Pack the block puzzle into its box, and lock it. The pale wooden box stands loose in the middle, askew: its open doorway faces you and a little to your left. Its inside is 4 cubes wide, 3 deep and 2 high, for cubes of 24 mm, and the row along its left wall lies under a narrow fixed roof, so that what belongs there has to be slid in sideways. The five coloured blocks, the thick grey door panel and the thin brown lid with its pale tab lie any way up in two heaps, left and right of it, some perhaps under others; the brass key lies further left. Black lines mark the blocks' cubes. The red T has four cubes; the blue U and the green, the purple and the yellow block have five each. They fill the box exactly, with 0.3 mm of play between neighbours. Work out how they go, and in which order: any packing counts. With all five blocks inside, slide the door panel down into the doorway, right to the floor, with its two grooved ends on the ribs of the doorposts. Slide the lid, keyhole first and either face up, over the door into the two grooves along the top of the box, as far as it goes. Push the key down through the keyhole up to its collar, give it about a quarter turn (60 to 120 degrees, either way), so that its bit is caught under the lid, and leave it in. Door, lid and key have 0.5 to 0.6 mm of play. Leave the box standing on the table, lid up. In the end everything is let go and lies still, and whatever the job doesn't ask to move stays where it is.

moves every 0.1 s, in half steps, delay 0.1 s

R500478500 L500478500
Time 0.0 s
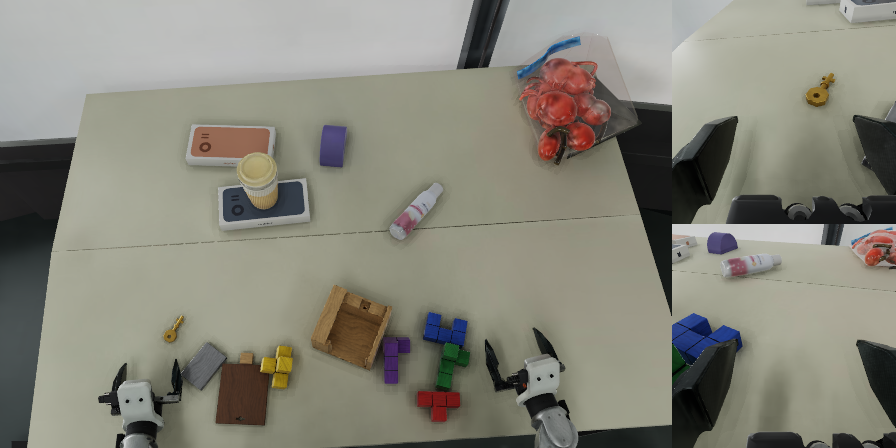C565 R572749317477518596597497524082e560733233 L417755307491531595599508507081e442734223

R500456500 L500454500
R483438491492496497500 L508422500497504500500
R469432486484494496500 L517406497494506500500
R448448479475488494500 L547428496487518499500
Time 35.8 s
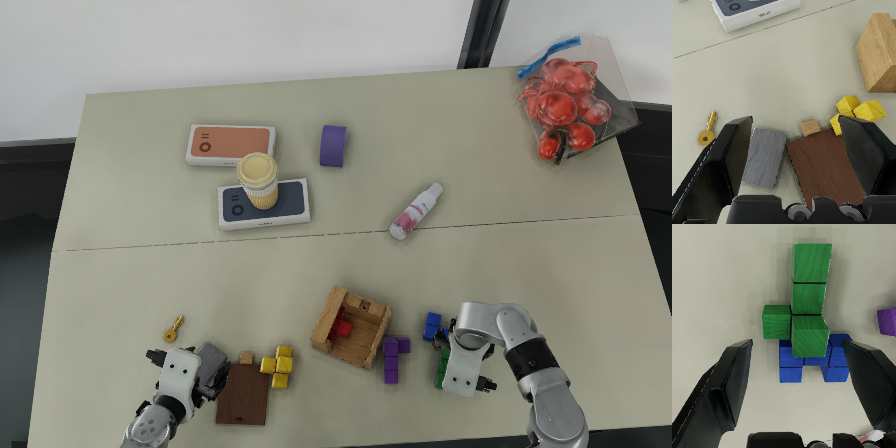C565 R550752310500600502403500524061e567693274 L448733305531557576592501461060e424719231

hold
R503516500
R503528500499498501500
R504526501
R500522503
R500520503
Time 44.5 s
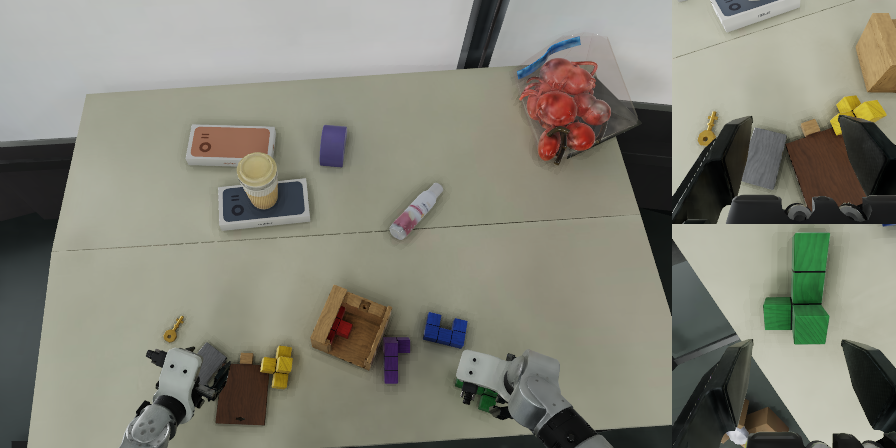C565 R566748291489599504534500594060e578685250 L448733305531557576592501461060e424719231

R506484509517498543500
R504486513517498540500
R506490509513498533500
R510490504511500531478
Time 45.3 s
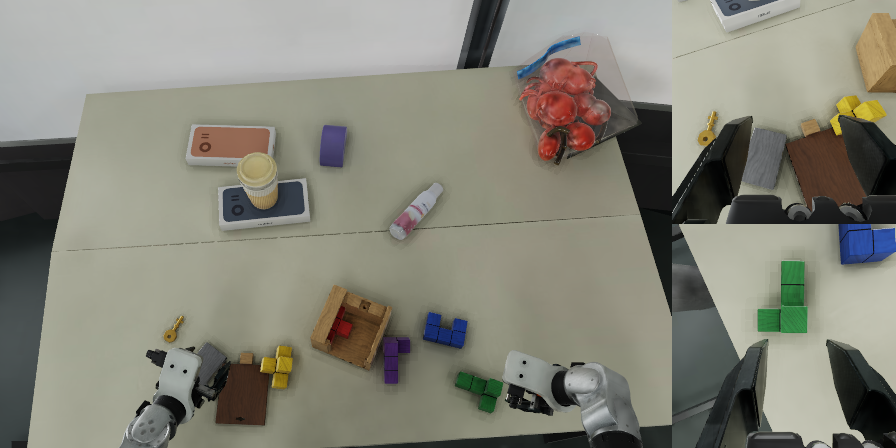C565 R568745293455588517533498594038e579684245 L448733305531557576592501461060e424719231

hold
hold
hold
hold
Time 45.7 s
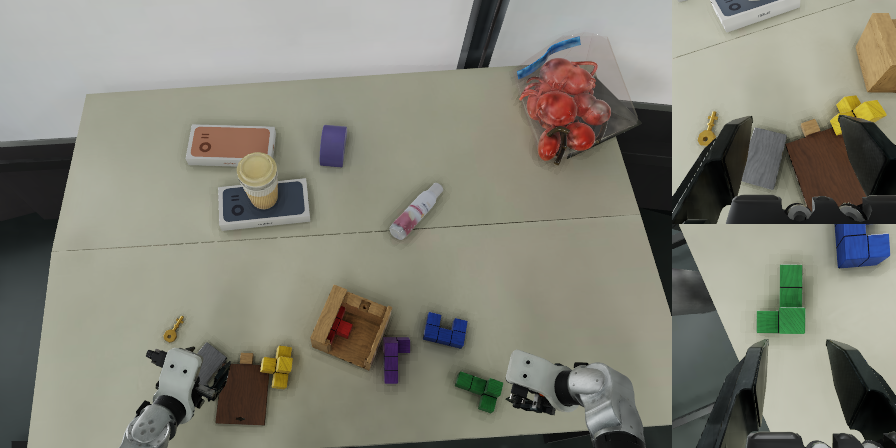C565 R568744293454587517533499594038e579684245 L448733305531557576592501461060e424719231

hold
hold
hold
hold
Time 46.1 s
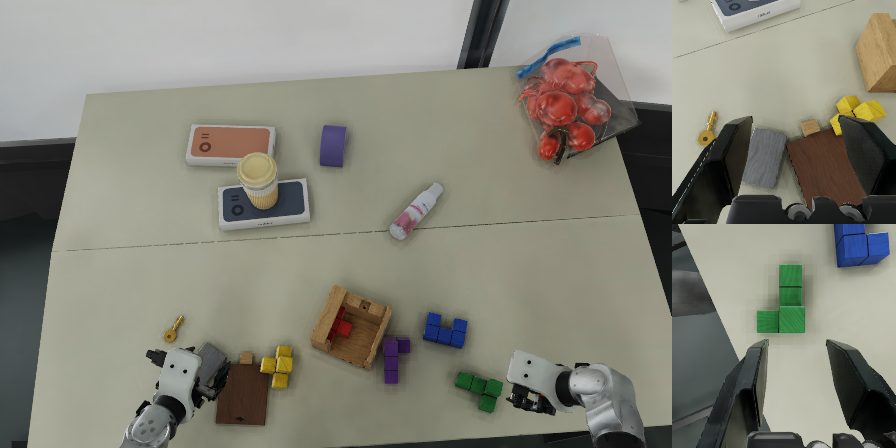C565 R568744293454587517534499594038e579684246 L448733305531557576592501461060e424719231

R492514503
R484524504
R486522503
R493522499
R494522500
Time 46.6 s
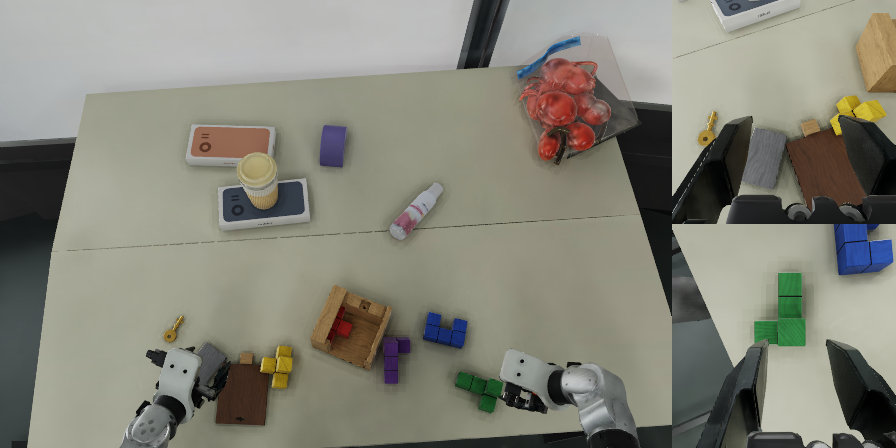C565 R566747294453586518534499594038e579685247 L448733305531557576592501461060e424719231

R493524499
R494522497
R494520497
R494520500
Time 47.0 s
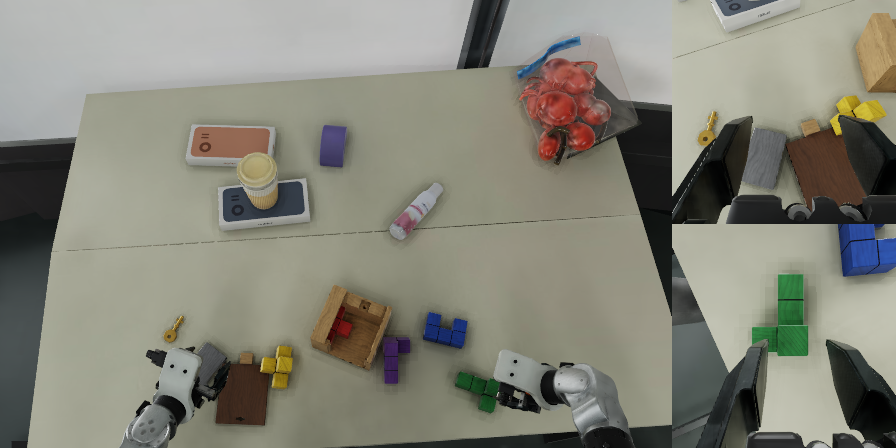C565 R564750295453586518534499594038e579687248 L448733305531557576592501461060e424719231

R496520499
R497514497
R501508496497500497472
R501506496497500497472
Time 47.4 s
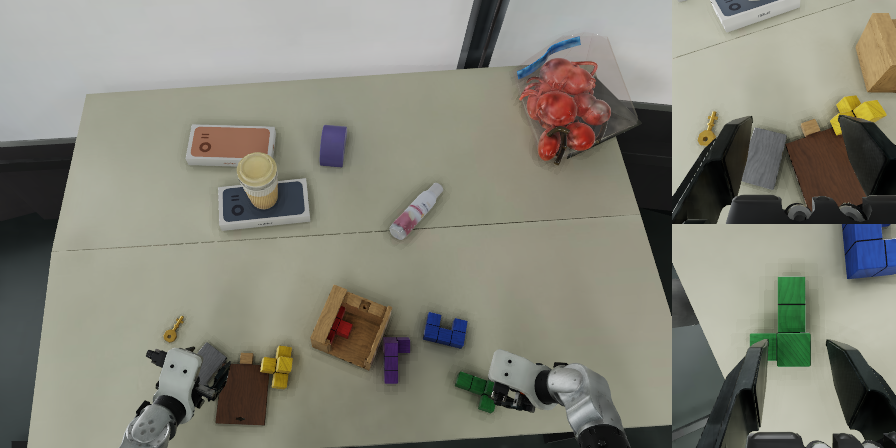C565 R563752295453586518534499594026e579688248 L448733305531557576592501461060e424719231

R501504496499500499484
R501504496499500499487
R501504496499500499487
R501504496499500499487
R503504497
R503504497
R503504497
R501504496
R501504496
R501504496
R501504496
R501504496
R501482496
R503460497
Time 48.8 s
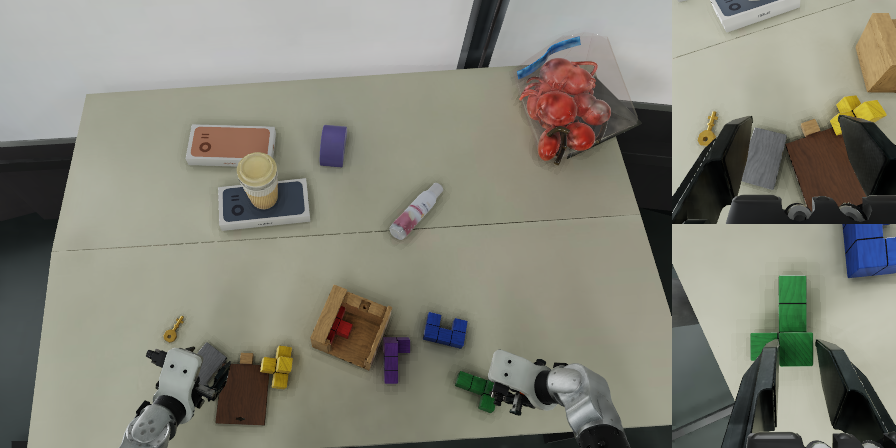C565 R563751294454587517534500594023e579686248 L448733305531557576592501461060e424719231

R482430510
R457410528504500504490
R439422535504500507490
R435442536503502508490
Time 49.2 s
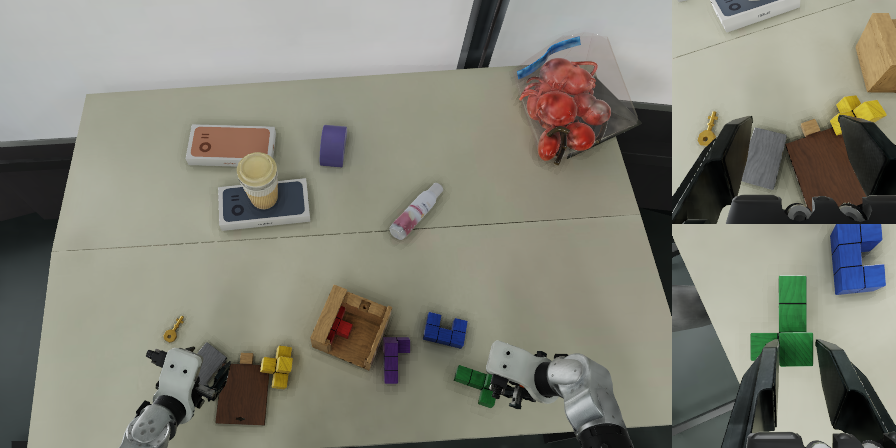C565 R558740297454587517534500594023e578684247 L448733305531557576592501461060e424719231

R435456536503502508490
R432462539504502507490
R430466541504504507490
R430468541504504507490
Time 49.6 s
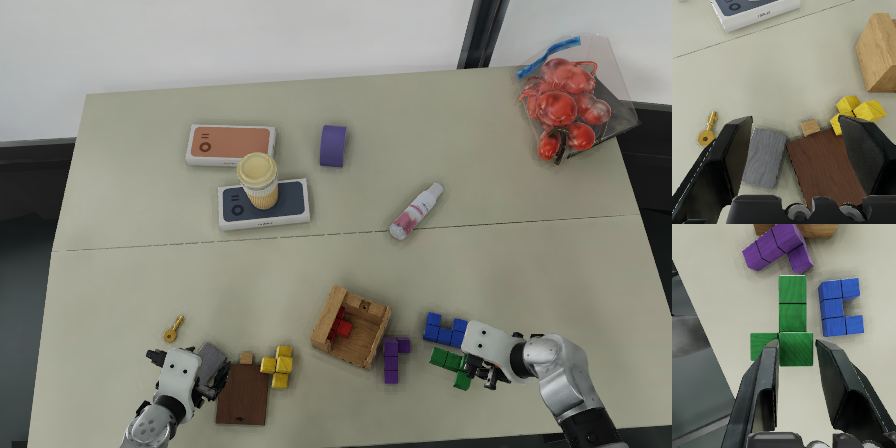C565 R547735304451585518535500594023e578685252 L448733305531557576592501461060e424719231

R432470542504504507490
R430472543504502507490
R432474542506502506490
R433478543506504506490
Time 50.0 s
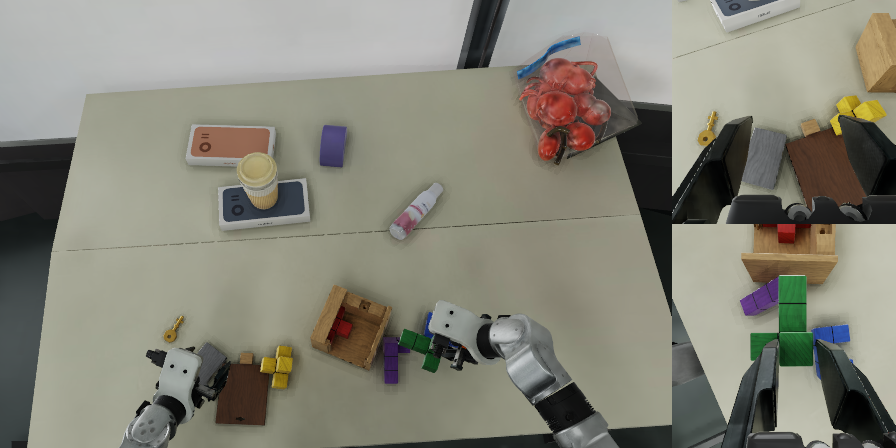C565 R533732311449584519536500593023e574688262 L448733305531557576592501461060e424719231

R432480545507504507490
R432482545506504509490
R440486542506504506490e466520548
R447490538506502506490
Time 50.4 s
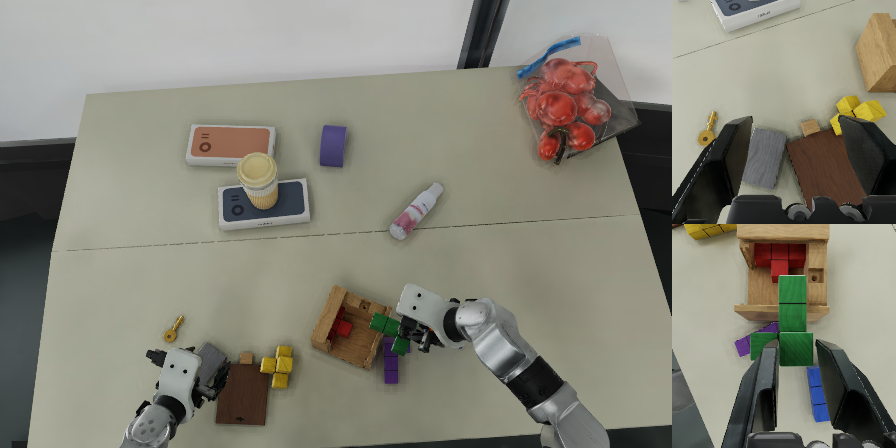C565 R523732317447582520537502593023e570691270 L448733305531557576592501461060e424719231

R459492535507502504490
R469492531508502503490
R472488525507502501490
R474486522507500501490
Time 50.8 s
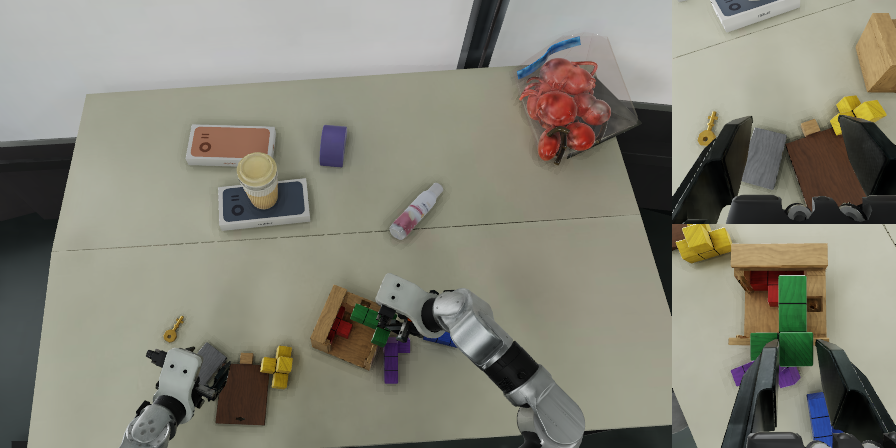C565 R517734320446582521538502593023e565694275 L448733305531557576592501461060e424719231

R482490518504500496490
R487496513503498492490
R491500511499498487490
R493502510499500487490
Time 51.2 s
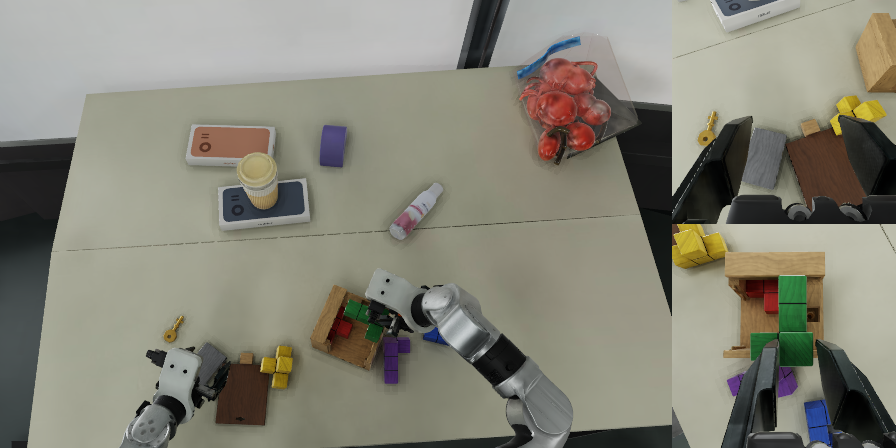C565 R515735322451585519538501592023e562693278 L448733305531557576592501461060e424719231

R493502510499500487490
R494498508500500492490
R494496506
R496496504
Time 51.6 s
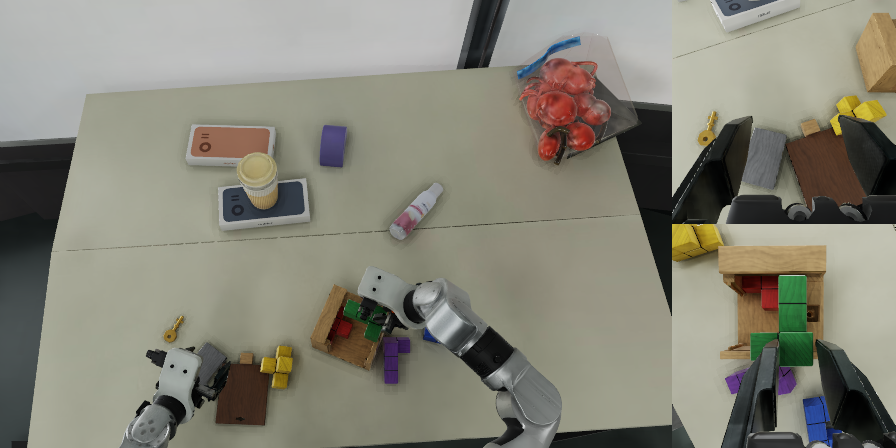C565 R514736323454587518539501592023e560693280 L448733305531557576592501461060e424719231

R496496504
R496494504
R496494504
R496494504
R496496504
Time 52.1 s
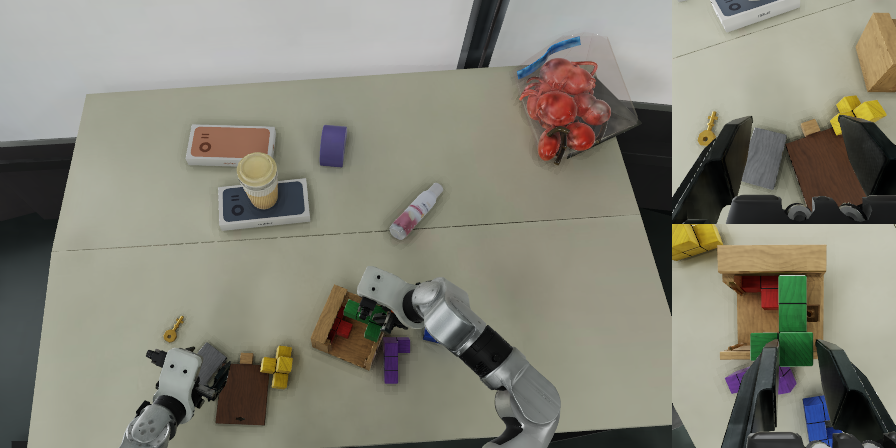C565 R514736323455587518538501592023e559693280 L448733305531557576592501461060e424719231

R497496503
R497496503
R499496501
R499496501
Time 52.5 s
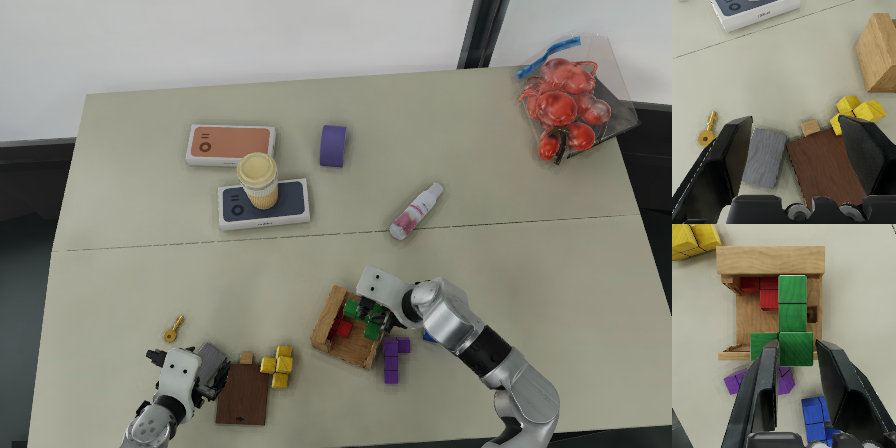C565 R514736323455587519538500592023e559693280 L448733305531557576592501461060e424719231

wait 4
R493498499503500500490
R489498497506502500490
R487498496
R489500494
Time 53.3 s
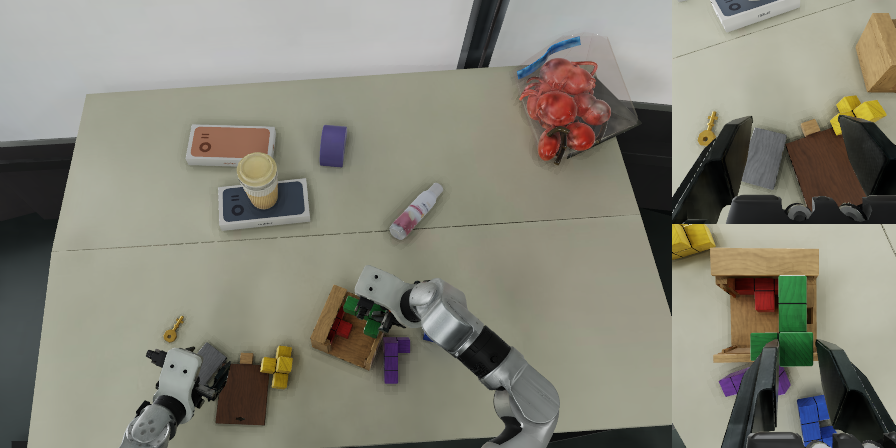C565 R513735324456587522539496592023e559693280 L448733305531557576592501461060e424719231

R494502494
R497506494
R497510494
R499512496
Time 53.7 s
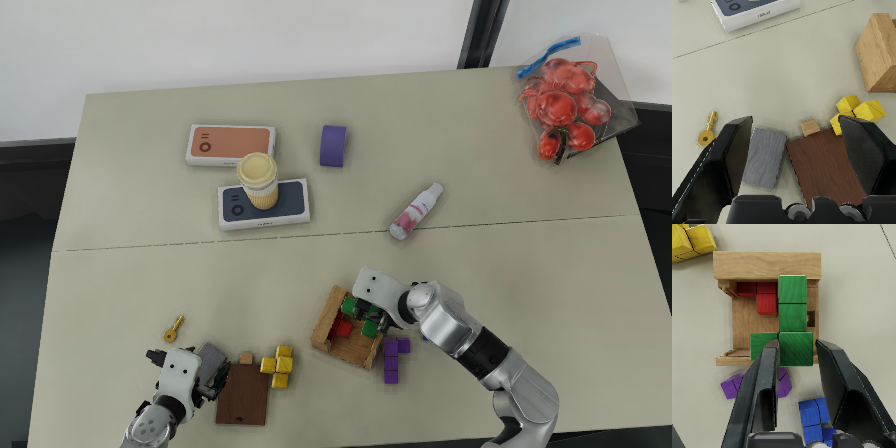C565 R513736323456587522539496592023e559693280 L448733305531557576592501461060e424719231

R497514497
R497516497497500500490
R499518499
R501518499
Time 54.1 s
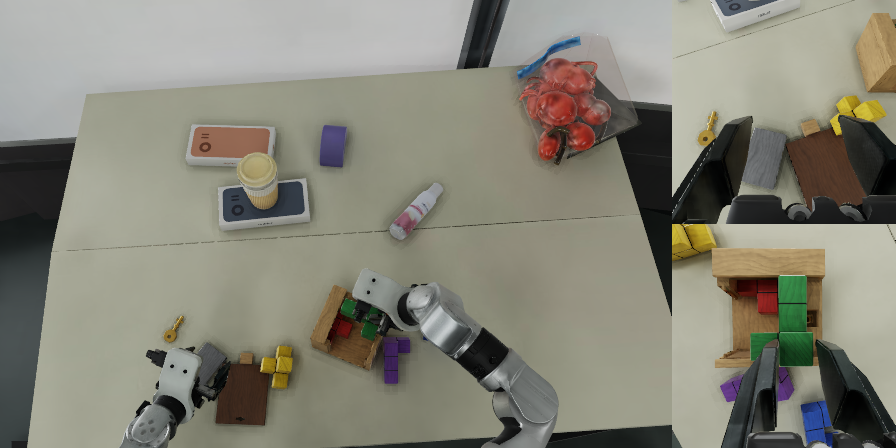C565 R512738323456587521539497592023e559694280 L448733305531557576592501461060e424719231

R506518500500500497490
R506518500
R508518500
R510522499
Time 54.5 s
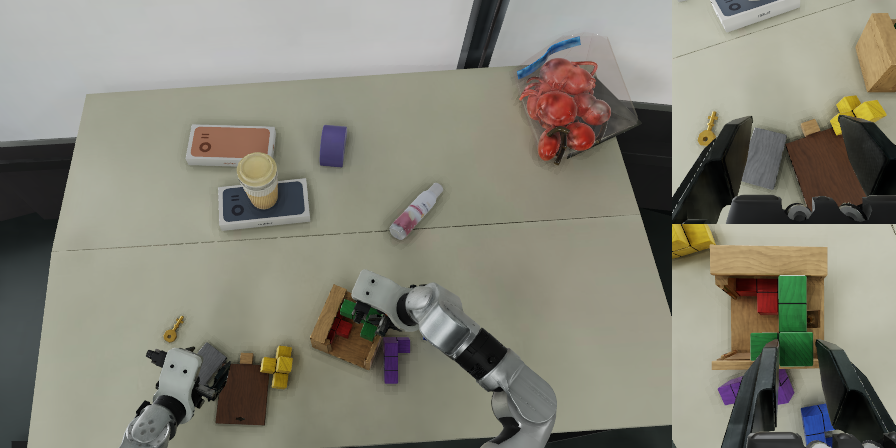C565 R512739323455587521538497592023e559695280 L448733305531557576592501461060e424719231

R511520500
R507516501
R507516501
R507518501
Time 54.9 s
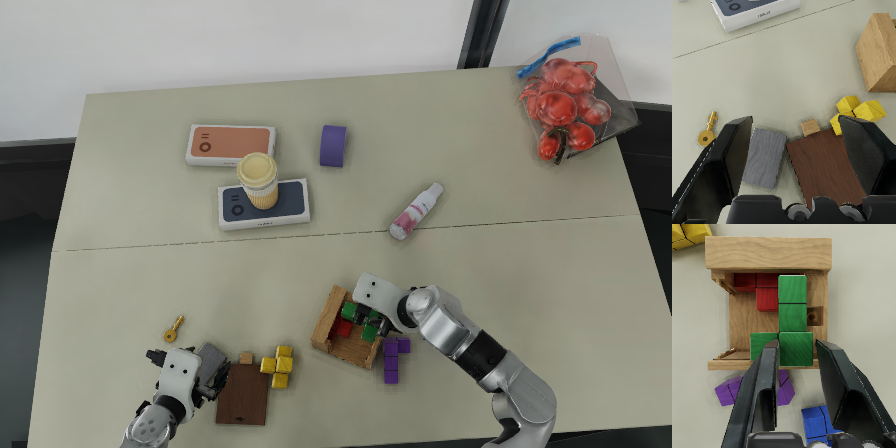C565 R513741323456587521538497592023e559696280 L448733305531557576592501461060e424719231

R507518501
R507518501
R507516501
R507518501
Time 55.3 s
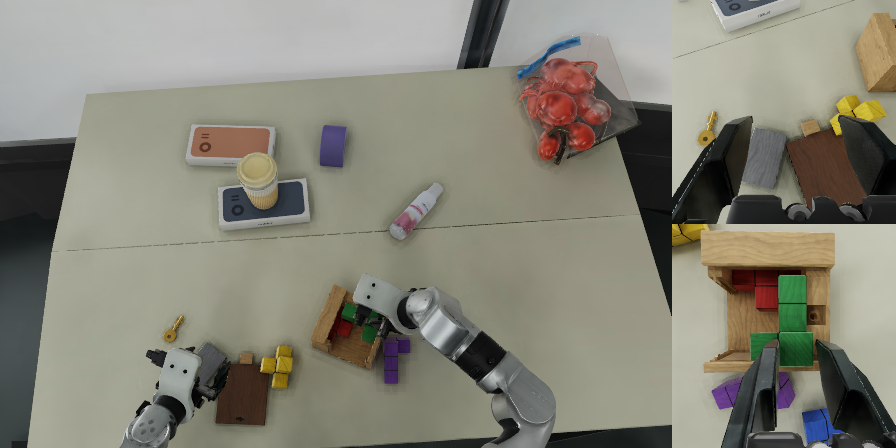C565 R513743323456587521538497592023e559697280 L448733305531557576592501461060e424719231

R506520500500502500490
R504522501
R503520500501502501490
R503514500
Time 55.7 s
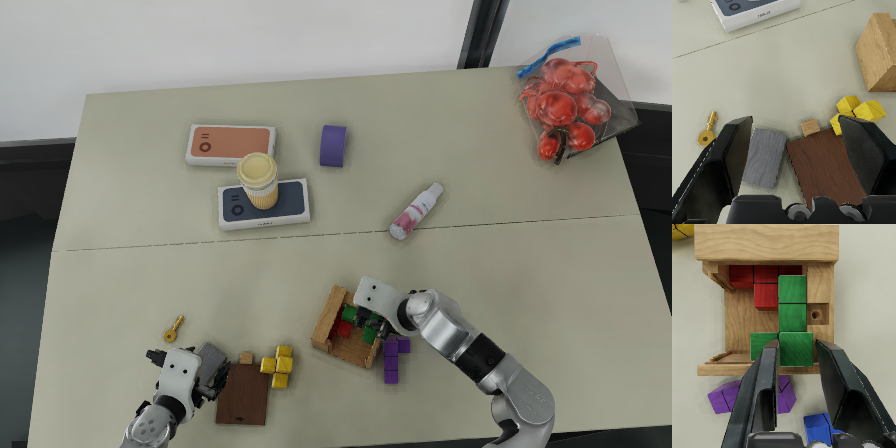C565 R513746323455587521538497592023e559699280 L448733305531557576592501461060e424719231

R503508500
R503504500
R503504500
hold
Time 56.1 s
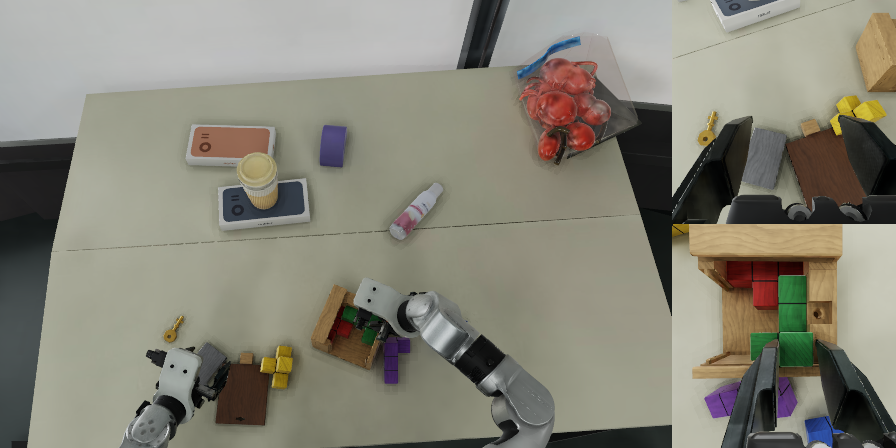C565 R513747323455587522539497592023e560699279 L448733305531557576592501461060e424719231

hold
hold
R503500500500500500514
R503500500500500500507
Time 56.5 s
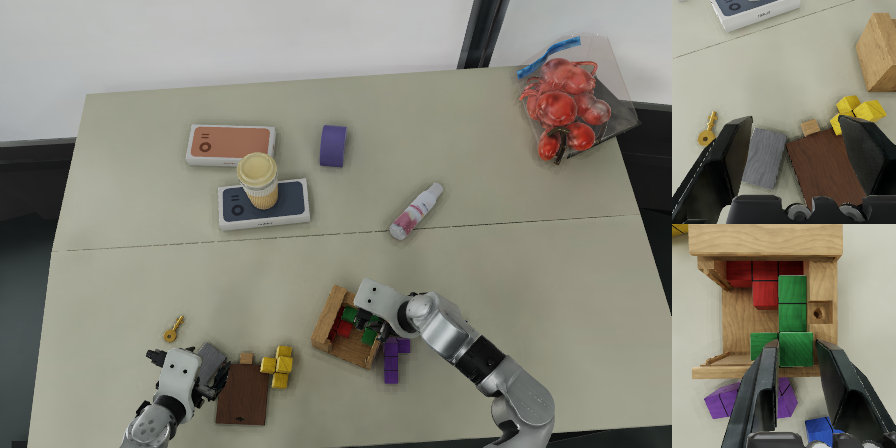C565 R513747323455587522539497592026e560699279 L448733305531557576592501461060e424719231

hold
R496500499
R496500499
R496500499
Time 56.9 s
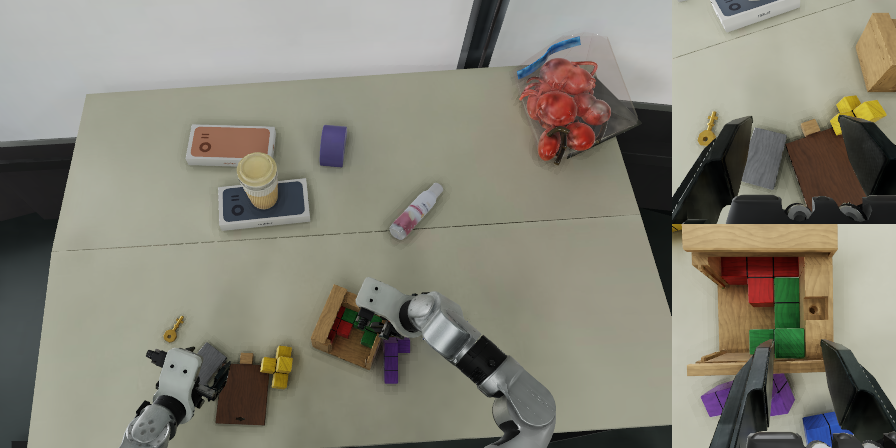C565 R514747324455587523539496592030e560699279 L448733305531557576592501461060e424719231

R496500499
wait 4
R509476494
R518452490
R530428479504496493500
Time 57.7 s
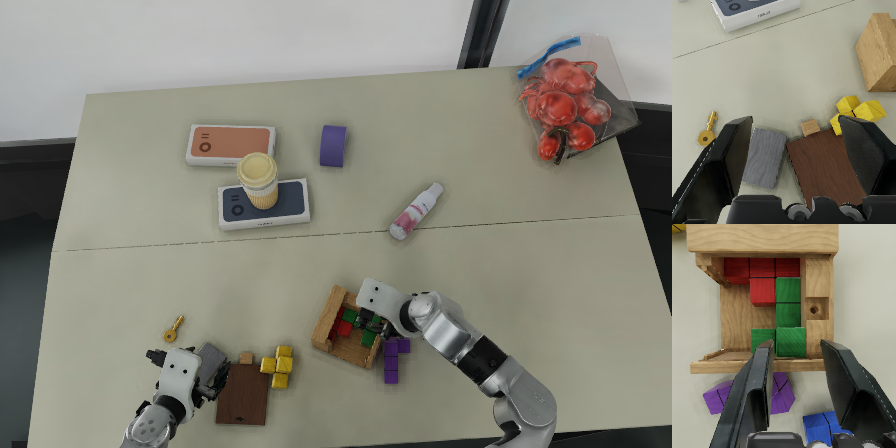C565 R515744323456587523539496592030e561697278 L448733305531557576592501461060e424719231

R534418472509492489500
R531450466516486479508
R526486466520480475508
R523518469524478470505
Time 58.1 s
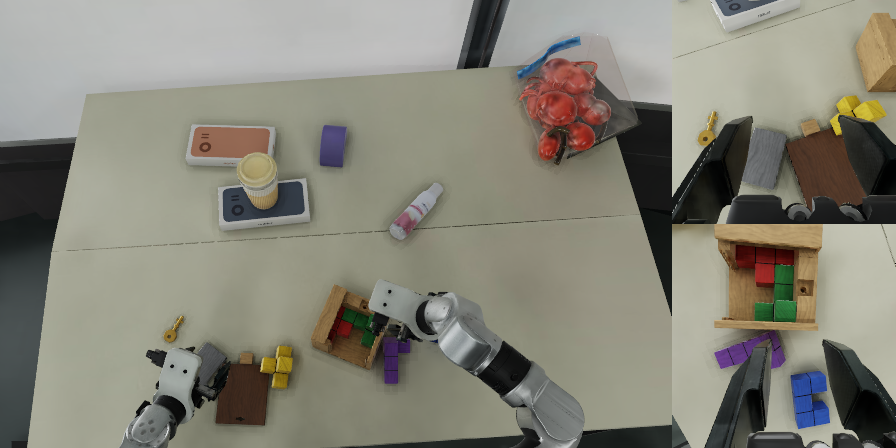C565 R521734318462589527530485594037e566691274 L448733305531557576592501461060e424719231

R530534473527478468500
R527548473527478468500
R524548479524480470500
R518540485518486479500
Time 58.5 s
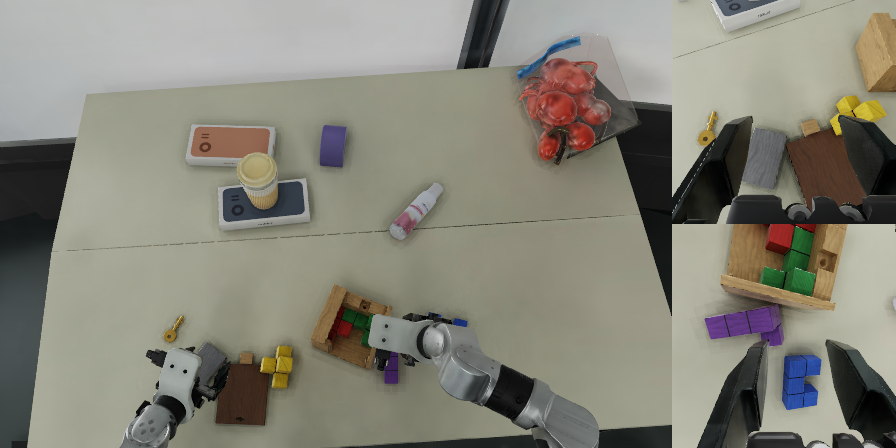C565 R525741313475589537511465593038e570691271 L448733305531557576592501461060e424719231

R517534492514492483500
R516532493510494487500
R514530494509496489500
R513526496507496490500
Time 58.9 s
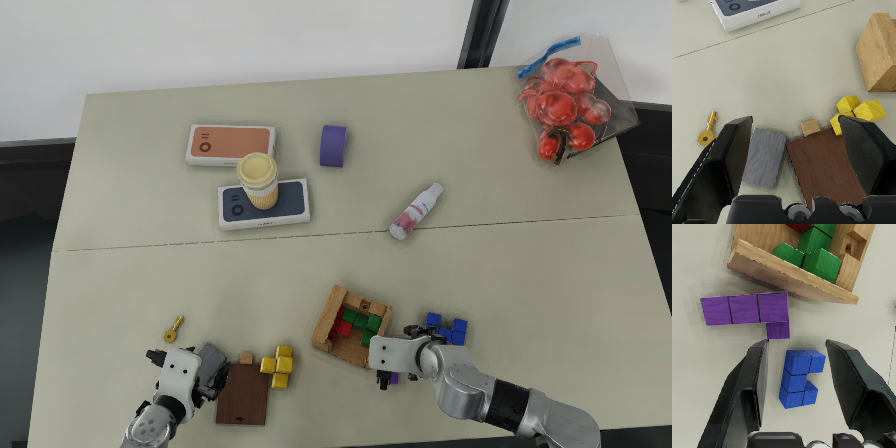C565 R527746311479588542505458591038e570693269 L448733305531557576592501461060e424719231

R511522497506496492500
R510520496504498493500
R510520496504498493500
R510520496504498493500
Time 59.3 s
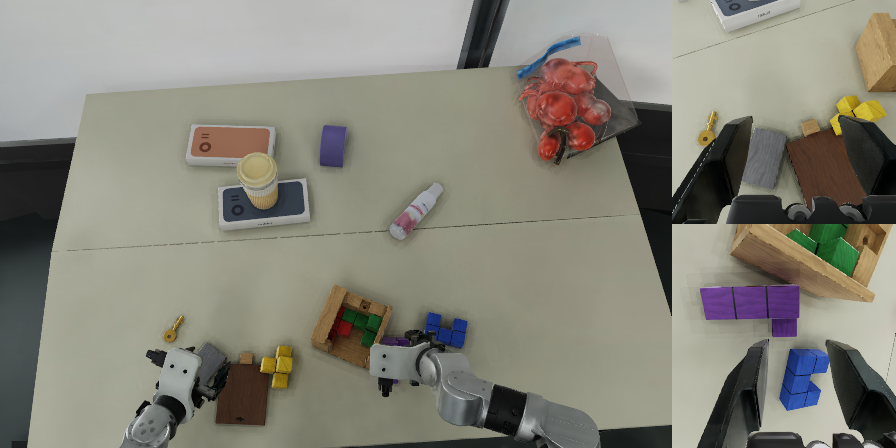C565 R528749311481588544502456590038e571694269 L448733305531557576592501461060e424719231

R510518496503498494500
R507514496
R504508499
R504506499
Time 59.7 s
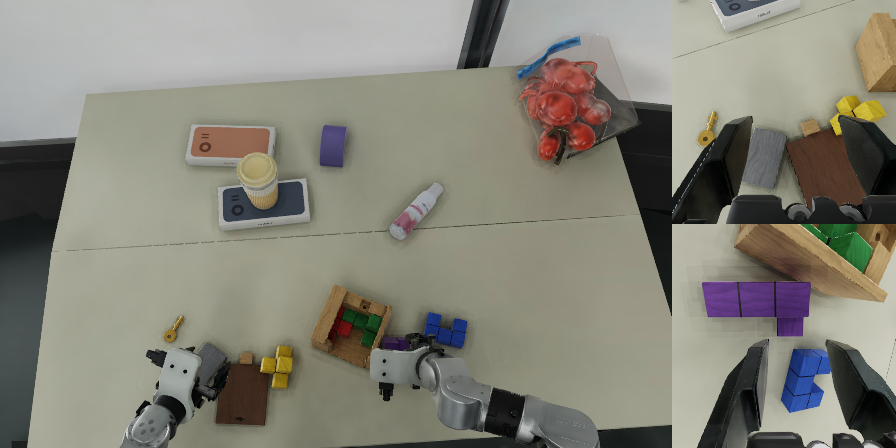C565 R528750311482588545500454589038e571695269 L448733305531557576592501461060e424719231

R504506499
R504506499
R504504499
R504502499
hold
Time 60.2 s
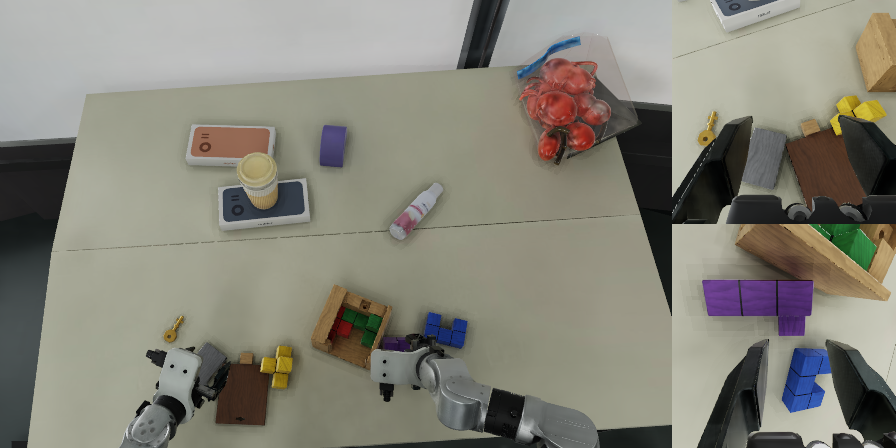C565 R529751310483588545499454589038e570696269 L448733305531557576592501461060e424719231

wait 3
R500514508499500499500
R499526513
R499524513
R497522511499500499500
R496518513
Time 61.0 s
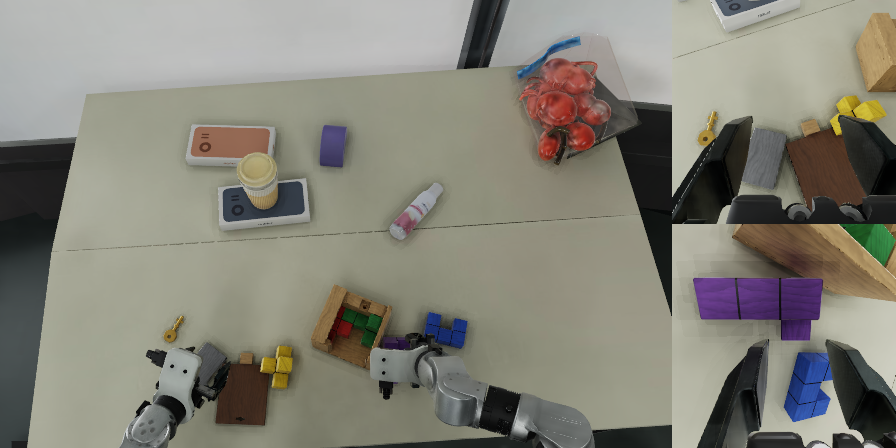C565 R529755312484588544499455589038e570697270 L448733305531557576592501461060e424719231

R494518511
R496516510
R496514510
R496514510
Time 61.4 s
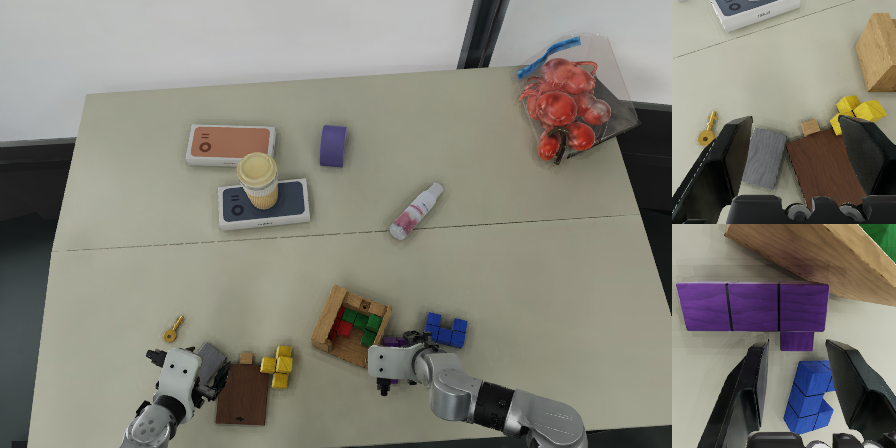C565 R528758313484589544499456590038e568699271 L448733305531557576592501461060e424719231

R496514510
R494510508
R496504504500498500472
R496502501500498500472
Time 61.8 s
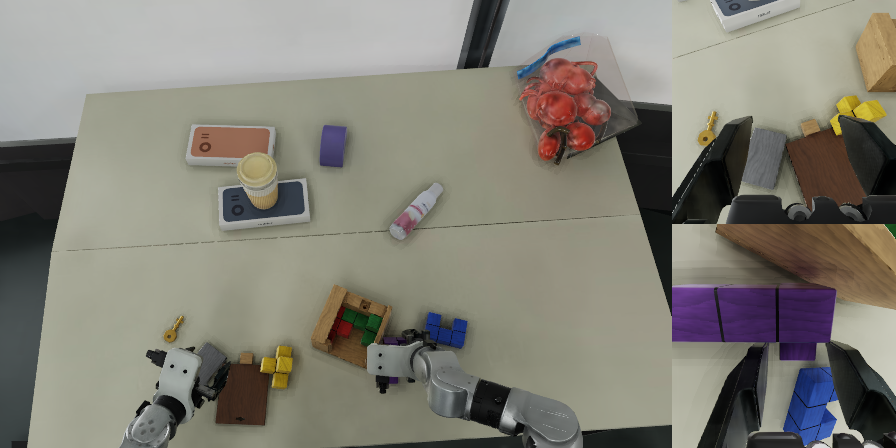C565 R528760315485589544499456590025e568700272 L448733305531557576592501461060e424719231

R496500501500498500484
R496500501500500500487
R496500501500500500487
R497500500500500500487
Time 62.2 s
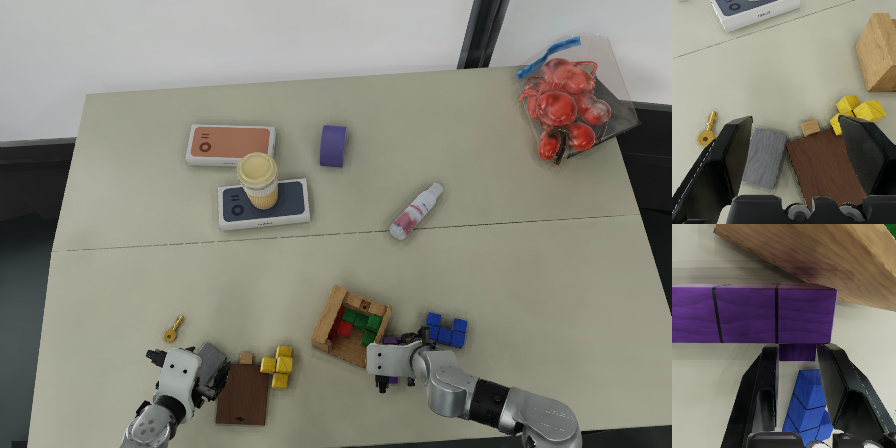C565 R528760315485589544499455589024e567700272 L448733305531557576592501461060e424719232

hold
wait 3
R499474499 L521494502497510489500
R499448499 L540490503493518479500
R493422496506494514490 L554488503489524472500
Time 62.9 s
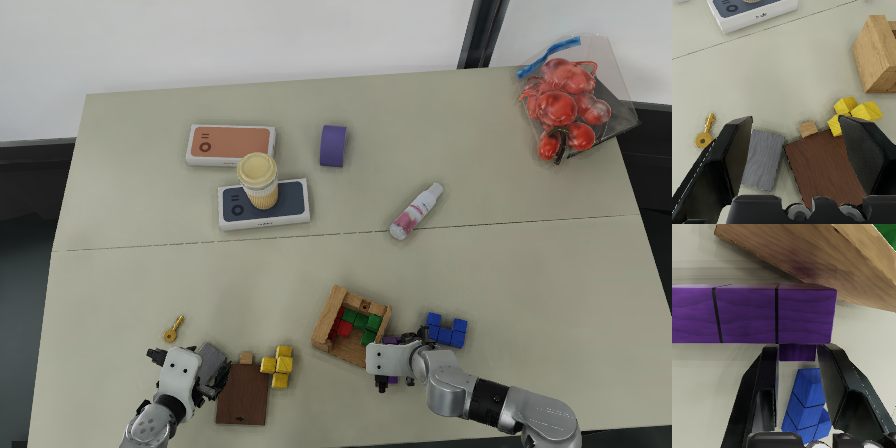C565 R528757314485589543498456590024e568699271 L451731305538556574590496457060e423719233

R489414497513492527490 L557490500486526469500
R483436497511492526490 L540494497489518477500
R476448496513488530490 L541494496489520477500
R479448496514486534490 L550490499489522474500
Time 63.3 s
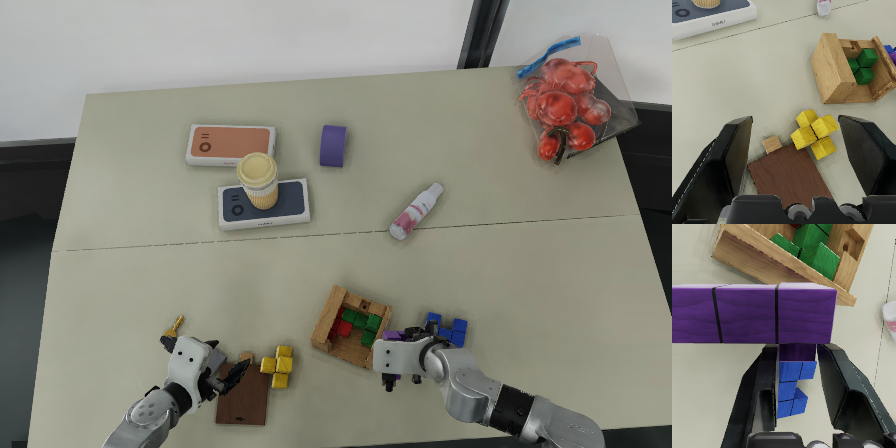C565 R527746314472584547501451587024e573693265 L459730305555554564582480447060e423718239

R477442494520484543490 L558486502486526469500
R472440497521482544490 L561486499485528467500
R472444497522482545490 L559488497485528467500
R476446498522484545490 L559486497485528467500
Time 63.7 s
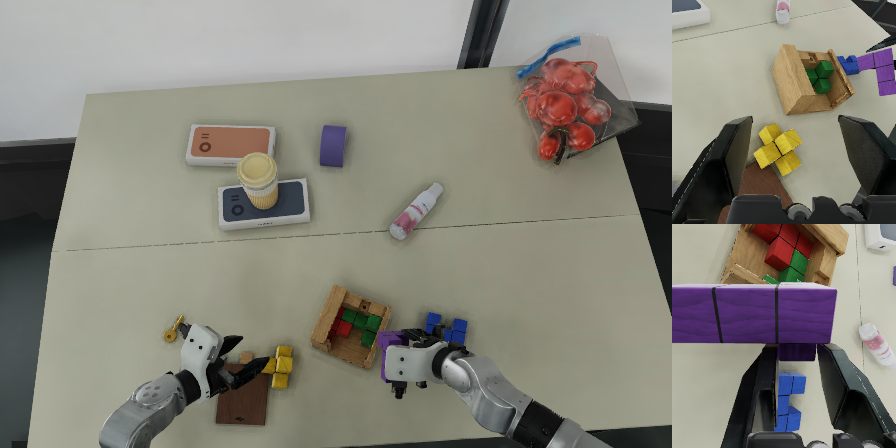C565 R523738312446567552508443582024e577691257 L470726306575545549565460436060e423719247

R479450496521484544490 L559484497485528467500
R480448497522484543490 L561484499486528466500
R483450497522486543490 L561484499486528466500
R486454497522486543490 L561484499487528467500
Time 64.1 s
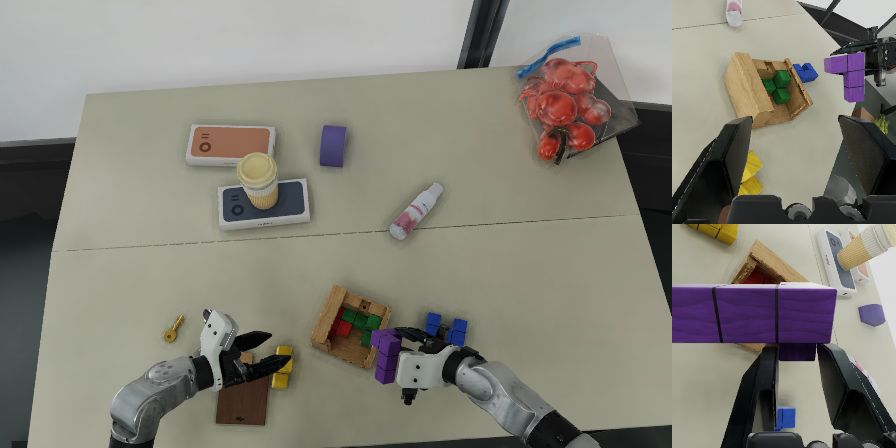C565 R520732311429547552516438577024e578692253 L478724306588533534547445431060e426720253

R486456497522486543490 L558484499487528470500
R486458494522484543490 L558484499486528469500
R489460494522486543490 L557482500487528467500
R492462494522486543490 L557482500487528467500
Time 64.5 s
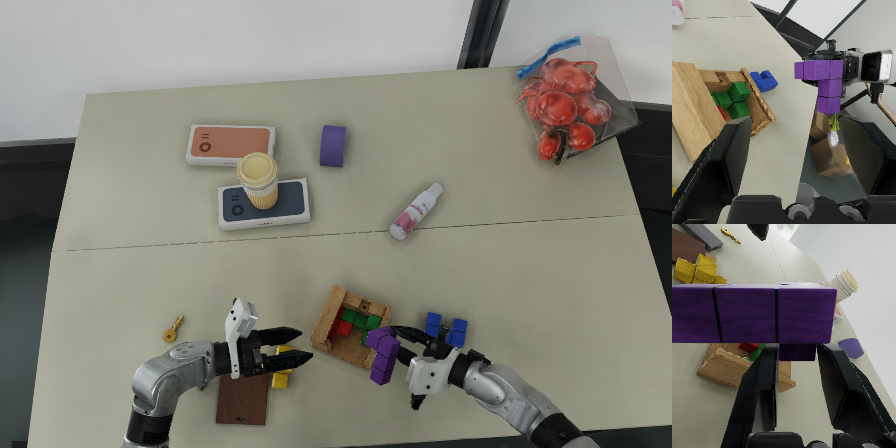C565 R516726310414517549527435571024e578699254 L489720307598514514520431430060e431723262

R492466494521488541490 L555482502490528470500
R496470496520490534490 L551484500490524473500
R499478496514492526490e490544501 L538486499493518479500
R503484497513494521490e489540500 L531486500494516483500
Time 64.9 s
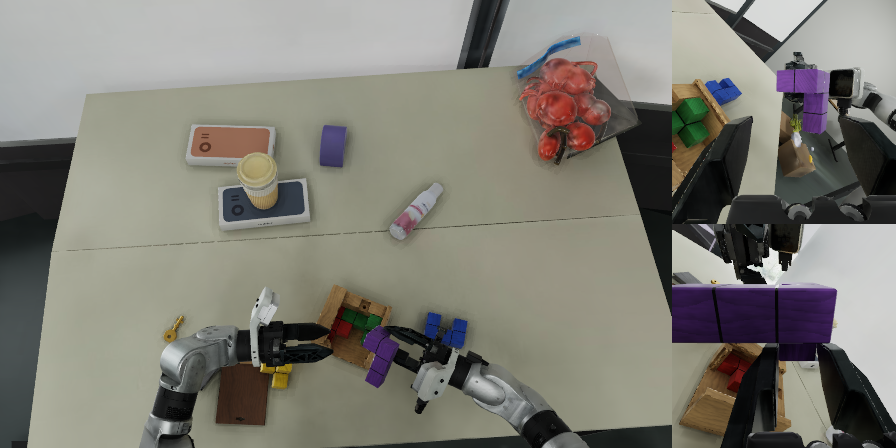C565 R514722309410497544535435568024e576706256 L496719307600501502502426433060e436724267

R501484499511496520490 L528484500497514486500
R503484500513496516490 L525486500499514487500
R503490497508496514490 L523486497499512487500
R503492497506496511490 L521486499500510489500
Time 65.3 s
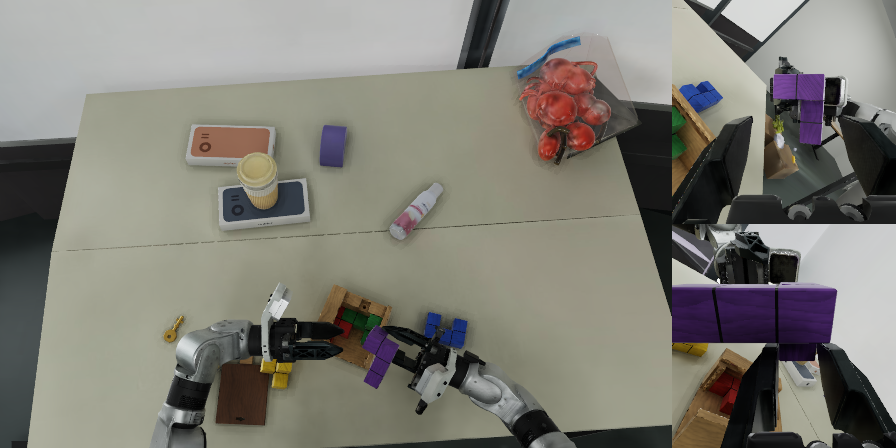C565 R513721309410485540539435565024e573712257 L500718307600493496492424436060e440724270

R503494497504498510490 L518484499499510490500
R501492496510494521490 L513486499501506493500
R497490494514490534490 L508488497503504497500
R503490497511494526490 L507488496503504497500
